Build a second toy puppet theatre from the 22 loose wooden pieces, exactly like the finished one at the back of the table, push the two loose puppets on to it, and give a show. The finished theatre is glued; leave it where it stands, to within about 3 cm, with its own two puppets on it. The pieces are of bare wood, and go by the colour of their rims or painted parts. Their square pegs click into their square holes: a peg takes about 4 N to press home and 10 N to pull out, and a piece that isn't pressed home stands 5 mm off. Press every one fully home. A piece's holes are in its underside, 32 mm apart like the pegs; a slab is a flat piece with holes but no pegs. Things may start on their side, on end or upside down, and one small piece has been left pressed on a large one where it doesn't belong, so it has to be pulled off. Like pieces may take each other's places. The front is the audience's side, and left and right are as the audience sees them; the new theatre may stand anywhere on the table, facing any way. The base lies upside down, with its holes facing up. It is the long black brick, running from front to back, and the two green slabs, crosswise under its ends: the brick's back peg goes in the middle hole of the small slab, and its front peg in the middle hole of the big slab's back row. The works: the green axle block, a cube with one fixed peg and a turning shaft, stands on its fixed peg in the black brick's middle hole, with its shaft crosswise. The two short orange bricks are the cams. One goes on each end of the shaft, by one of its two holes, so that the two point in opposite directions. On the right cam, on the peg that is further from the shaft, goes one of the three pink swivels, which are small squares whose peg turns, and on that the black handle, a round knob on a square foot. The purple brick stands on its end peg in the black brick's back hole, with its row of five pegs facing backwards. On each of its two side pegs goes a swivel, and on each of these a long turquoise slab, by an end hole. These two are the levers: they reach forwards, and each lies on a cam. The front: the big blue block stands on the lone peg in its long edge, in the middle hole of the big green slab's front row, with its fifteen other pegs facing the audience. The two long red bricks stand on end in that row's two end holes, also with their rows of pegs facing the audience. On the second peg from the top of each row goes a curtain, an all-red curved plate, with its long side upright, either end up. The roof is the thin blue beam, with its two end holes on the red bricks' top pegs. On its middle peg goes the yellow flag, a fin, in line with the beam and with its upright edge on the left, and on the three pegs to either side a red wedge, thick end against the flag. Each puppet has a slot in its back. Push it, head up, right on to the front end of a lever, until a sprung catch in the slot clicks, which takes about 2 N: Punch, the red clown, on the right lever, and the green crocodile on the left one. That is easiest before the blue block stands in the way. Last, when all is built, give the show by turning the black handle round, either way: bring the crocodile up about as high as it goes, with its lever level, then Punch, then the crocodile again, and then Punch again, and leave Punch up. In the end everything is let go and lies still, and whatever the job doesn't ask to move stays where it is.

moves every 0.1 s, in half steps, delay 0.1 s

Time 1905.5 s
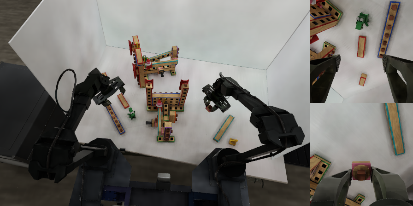C560 R570709362497600497445501584030 L453691366519596523423529443067

R491444525511496502490 L524510488495494495500
R491444525511496502490 L524510490494492493500
R491442525511496502490 L524508490494492493500
R491444525511496502490 L522510489494492493500
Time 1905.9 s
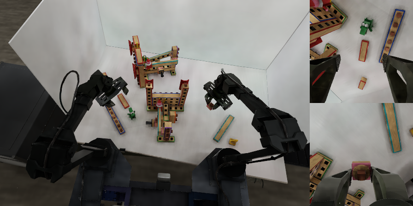C560 R570703362497600497445501583030 L457692365521595522427531439067

R491444523509496502490 L520510489495492495500
R492446518509498502490 L522510489495492495500
R491444514509498504490 L522510489495492495500
R489444515509498504490 L524508488494494493500
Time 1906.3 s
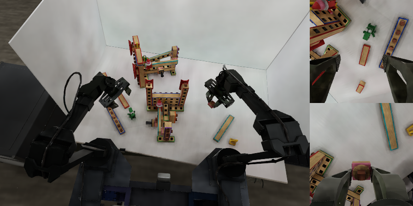C560 R570697361497600496445502584030 L461692364523595522432532434067

R491444516509500504490 L522510487494494493500
R489446515507500503490 L524512486492492494500
R491442514507500503490 L524510486493492496500
R493446514509498502490 L520510487493492496500
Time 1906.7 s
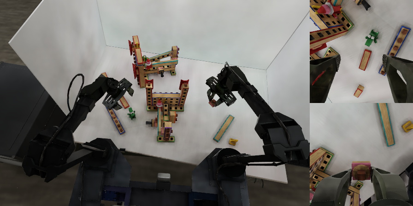C560 R569692360496600495446502584030 L465693363526594521437533430067

R490450509505502505490 L523510484492492494500
R489454505501506506490 L526512481490490492500
R484458502499508506490 L530510481492488492500
R488458501499508506490 L532510480492488492500
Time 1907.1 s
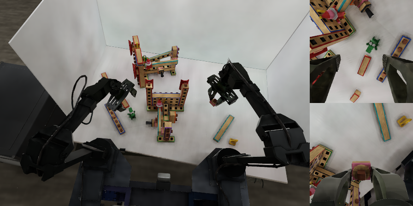C560 R568687357495599491450505586030 L469694361529594520443533425067

R486458503499508506490 L530510481492490492500
R489464507501504506490 L523510482493494496500
R488478509501506506490 L518510481491492496500
R488486511499508506490 L522512479488490494500
